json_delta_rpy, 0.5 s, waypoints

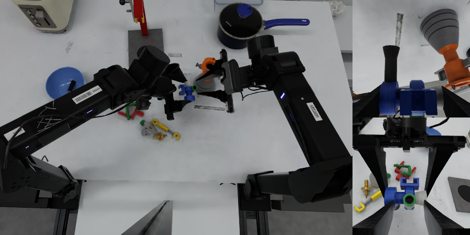R 277 -107 179, 0 88 -47, 98 10 19, 36. L 273 -66 154, 21 -68 -71, 98 10 19, 58. Camera -10 -33 769, 31 -1 -95, 1 -100 1

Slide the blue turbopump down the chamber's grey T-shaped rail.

{"right": {"position": {"x": 1.1, "y": 15.3, "z": -8.1}, "rotation": {"roll": -0.2, "pitch": -0.1, "yaw": 0.1}}, "left": {"position": {"x": 0.5, "y": 0.0, "z": 0.4}, "rotation": {"roll": 0.0, "pitch": 0.0, "yaw": -0.1}, "grip": 0.19}}
